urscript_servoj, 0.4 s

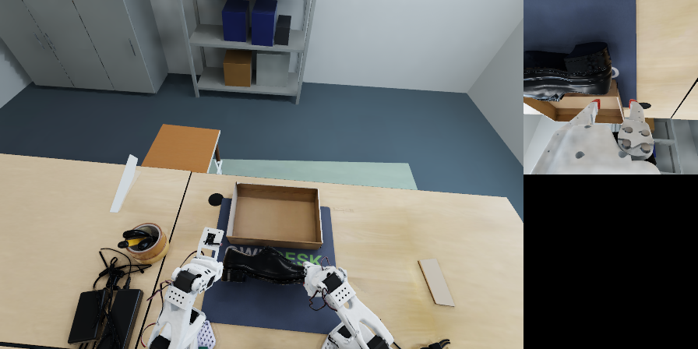R joints -42 -39 28 77 -30, 146 -88 76, 30 17 -94, -95 -6 -31, 39. L joints 17 -53 19 91 105, 142 151 129, 51 -16 -84, 17 98 -9, 35. Camera -76 33 766, 63 2 -78, 7 -100 3
servoj([-0.7323, -0.6759, 0.4891, 1.3430, -0.5223]) # right
rq_move(168) # right
servoj([0.2903, -0.9305, 0.3258, 1.5951, 1.8285]) # left
rq_move(177) # left

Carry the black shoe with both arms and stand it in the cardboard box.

servoj([-0.7155, -0.9484, 0.7545, 1.0950, -0.3054]) # right
rq_move(255) # right
servoj([0.3274, -0.9150, 0.3059, 1.6077, 1.9663]) # left
rq_move(178) # left
